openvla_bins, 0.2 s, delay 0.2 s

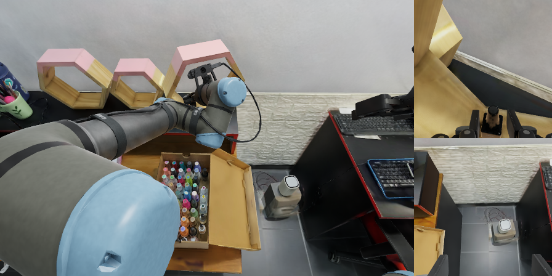R 370 -48 440, 1 13 99, 100 2 -1, 88. L -54 -170 789, -39 -18 90, 86 -41 29, 32. Camera 791, -1 -59 -80

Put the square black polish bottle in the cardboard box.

128 128 128 128 128 128 255 128 128 129 128 128 128 0
